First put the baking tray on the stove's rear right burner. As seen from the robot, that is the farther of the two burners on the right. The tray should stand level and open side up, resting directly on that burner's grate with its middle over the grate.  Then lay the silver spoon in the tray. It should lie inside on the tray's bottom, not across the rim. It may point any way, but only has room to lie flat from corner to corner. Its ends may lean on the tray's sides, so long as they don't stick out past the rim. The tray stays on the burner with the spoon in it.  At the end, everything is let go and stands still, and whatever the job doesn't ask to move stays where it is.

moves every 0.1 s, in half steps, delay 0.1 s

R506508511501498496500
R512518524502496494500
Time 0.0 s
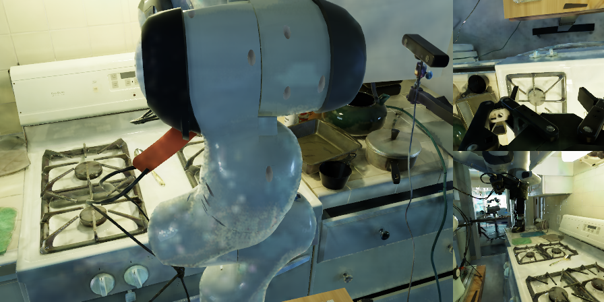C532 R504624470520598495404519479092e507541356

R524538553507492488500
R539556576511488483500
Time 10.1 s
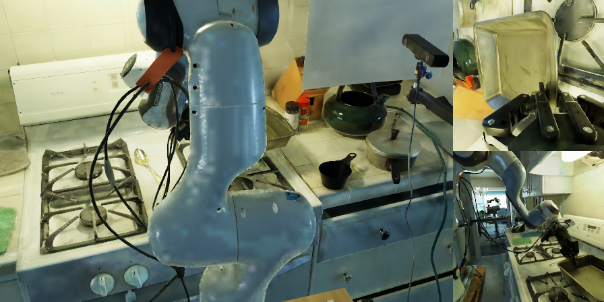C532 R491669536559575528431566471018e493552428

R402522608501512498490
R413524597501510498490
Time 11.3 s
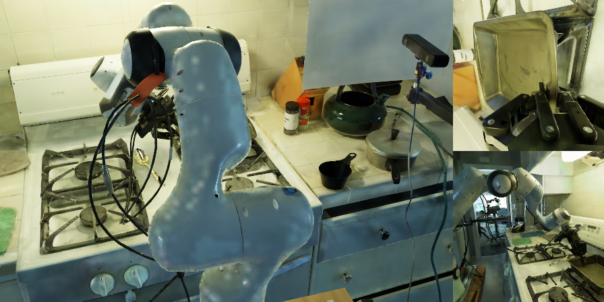C532 R468681556561576523428565475018e480576448

R504512517
R504512517503500497529
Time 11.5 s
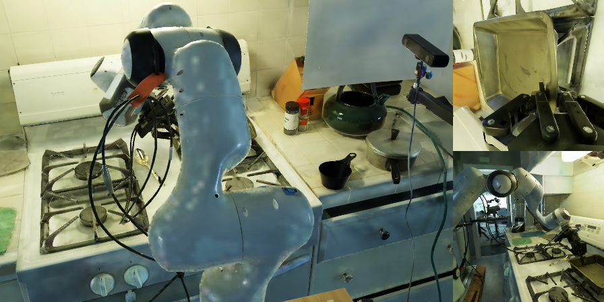C532 R468681556561576523428565476018e480576448

R504512517503500497529
R503512514503500497528
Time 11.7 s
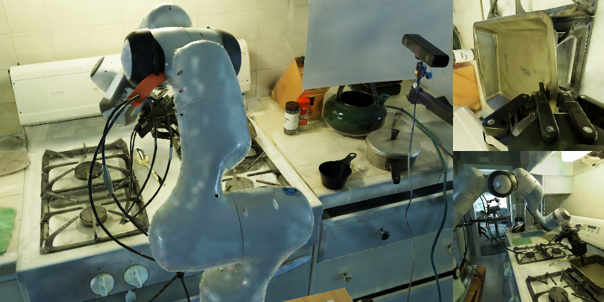C532 R468681556561576523428565476023e480576448

R504510512503500497518
R502506507503498499508
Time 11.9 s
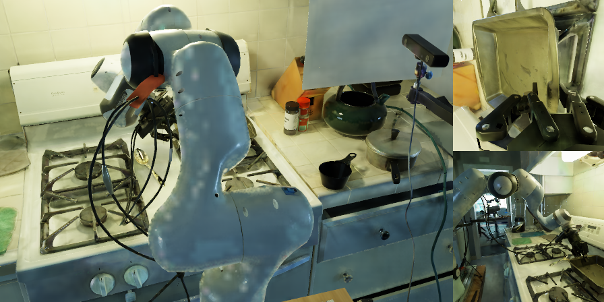C532 R468682557562575523429566476042e479577449

R500502504
hold
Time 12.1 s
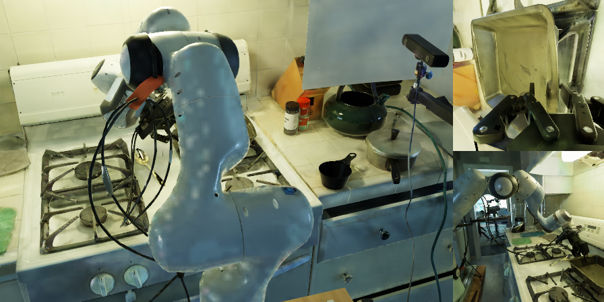C532 R468683558562575523429566476046e479578449

hold
hold
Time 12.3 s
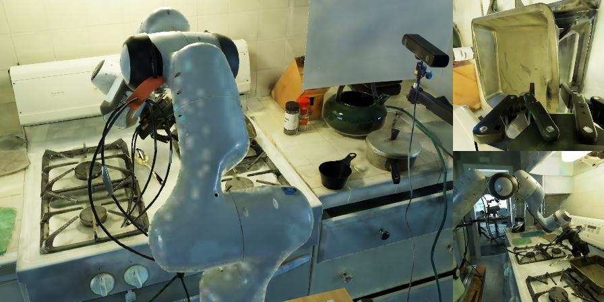C532 R468683558562575524429567476046e479578449

hold
hold
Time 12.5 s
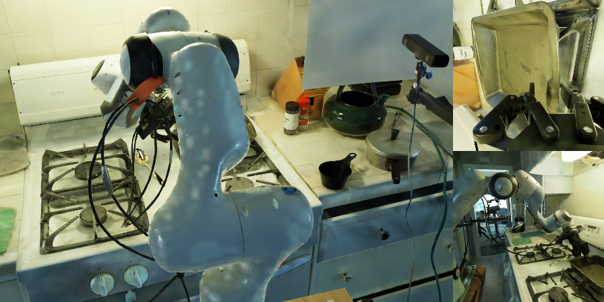C532 R468683558562575524429567476046e479578449

R501498496
R501498496
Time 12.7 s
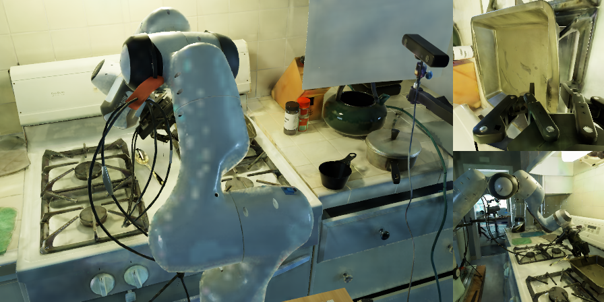C532 R468683558562575524429566476046e479578449

R502498494
R502498494
R502498494
R502498494
R502498494
R502498494
R501498496
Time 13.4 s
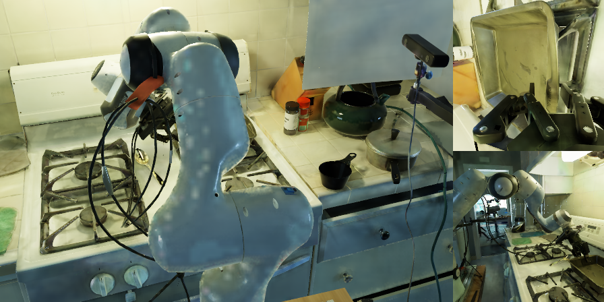C532 R468683558562575524429566476046e479578449

hold
hold
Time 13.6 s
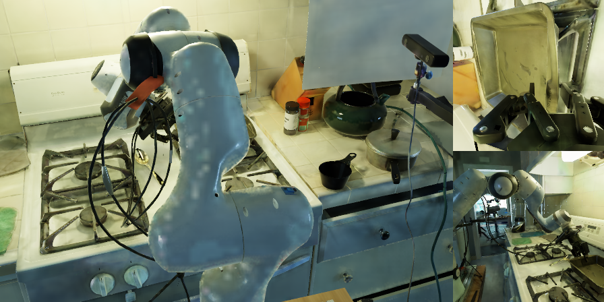C532 R468683558562575524429566476046e479578449

hold
hold
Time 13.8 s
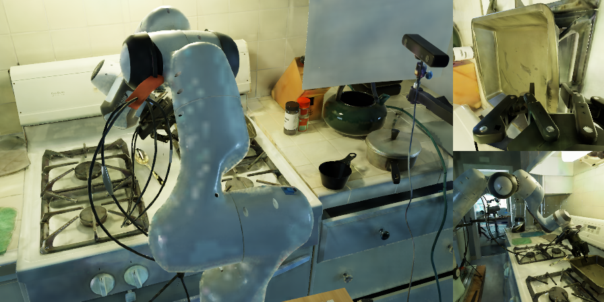C532 R468682558562575524429566476046e479577449

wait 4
R491488496
R480476492
R459458479
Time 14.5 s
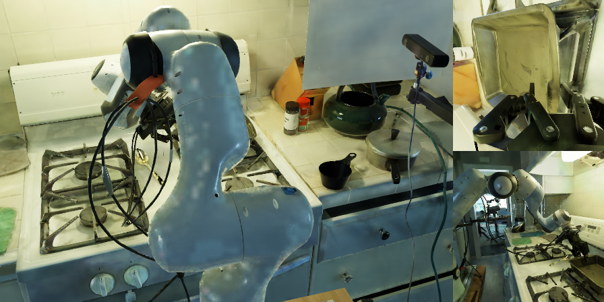C532 R468682558562575525429566476046e479577448

R440442466
R431448445487496516500
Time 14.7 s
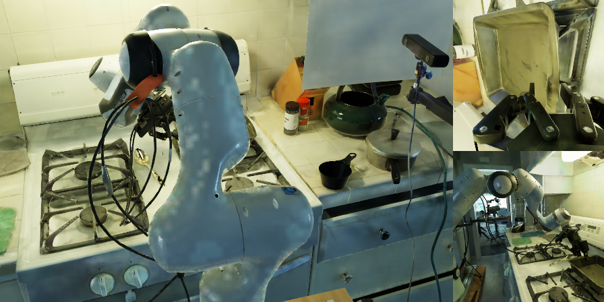C532 R466679558561575526429566476046e479576448

R430460427475492535500
R439476416468486550500
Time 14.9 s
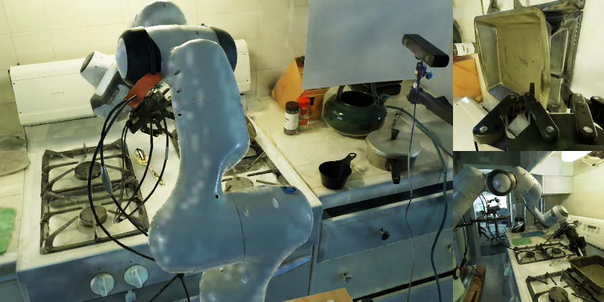C532 R460676555558577526427563475046e479573446

R449486416464480559500
R455494412463478563500
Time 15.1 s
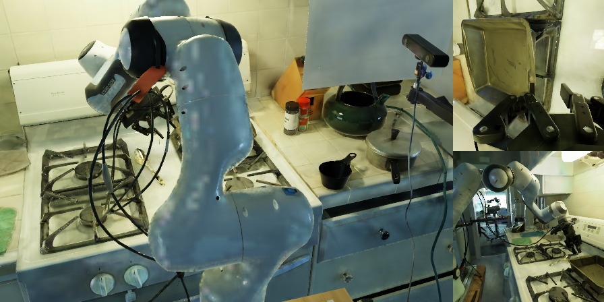C532 R454674550547586522420551468046e482568443

R454498409463476563500
R450508409463476563500
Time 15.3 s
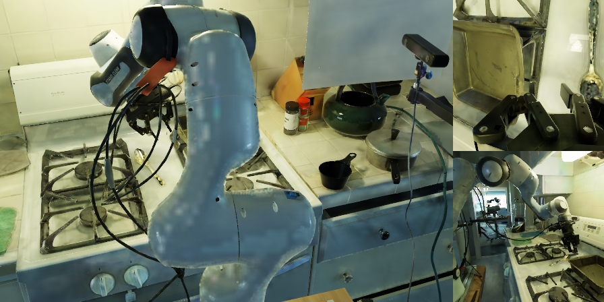C532 R451674545531594516415535461046e488564441

R444518413465476562500
R453536432474482544500
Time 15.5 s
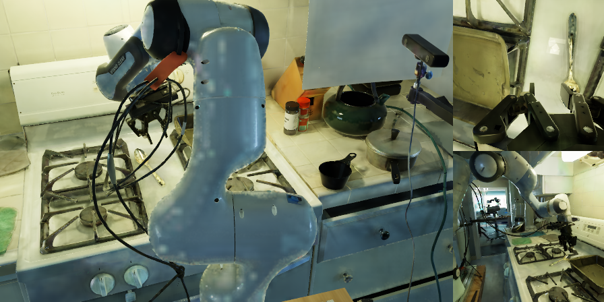C532 R447675538516598508413518454046e493561439

R461550450485488526500
R469546469492492514500
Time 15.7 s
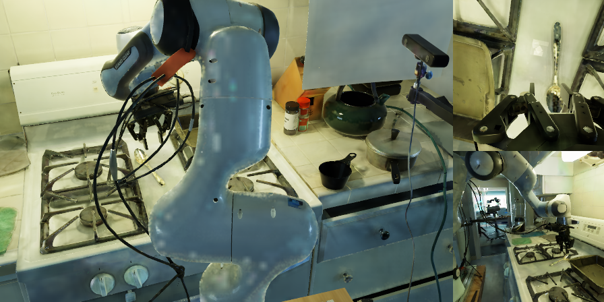C532 R445678533506600503413506450046e496560439

R471540482494494510500
R474524494496496509500
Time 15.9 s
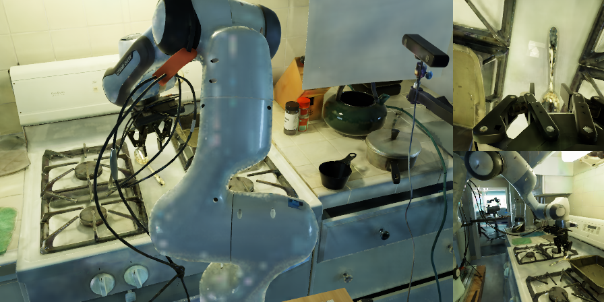C532 R445681531504600502414504449046e496560439

R480512503497496507500
R483504506497498507500
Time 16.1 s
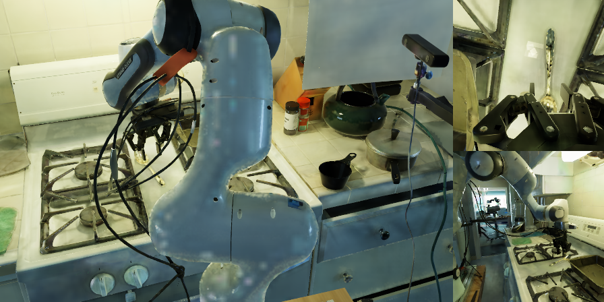C532 R444683529503600501414503449046e496560439

R484502509498498506500
R484500509498498506500
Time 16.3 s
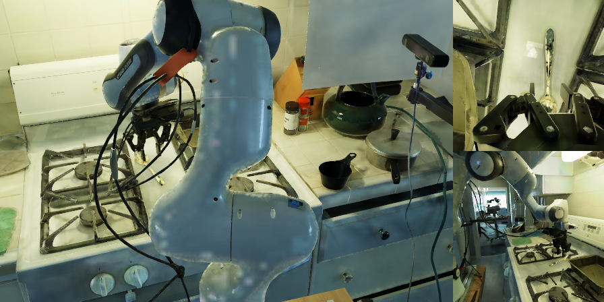C532 R444683529503600501414503449046e496560439

R484500509498498506500
R484502507498498506500
R486502508496498505500
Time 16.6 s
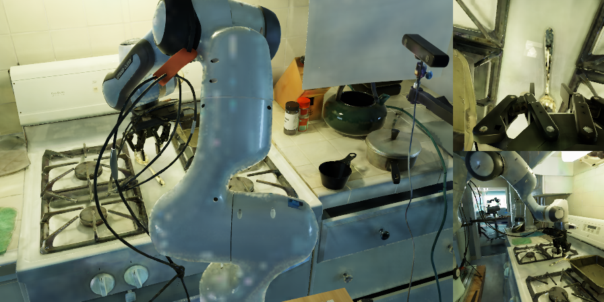C532 R443683529502600501414502448046e496560439

R489502506
R493500508
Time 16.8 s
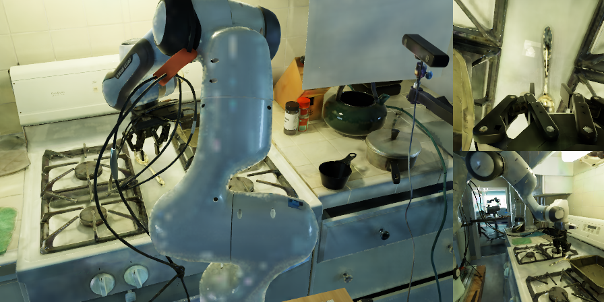C532 R442684530501600501415501448046e496561440

R497500503
hold
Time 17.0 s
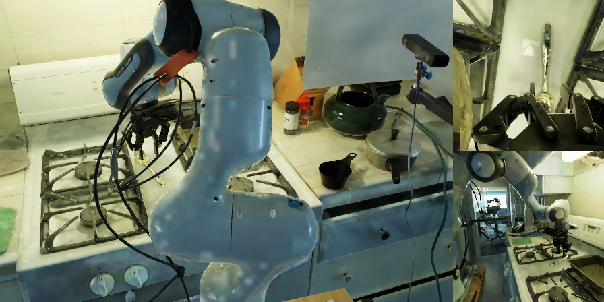C532 R442684531500600501415500448046e496561440

hold
R503498497
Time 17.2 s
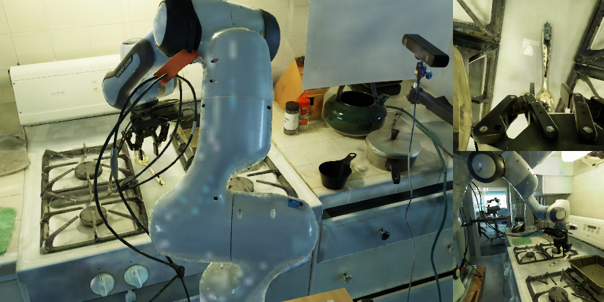C532 R441684531499600500415500448046e496562441

R503498497
hold
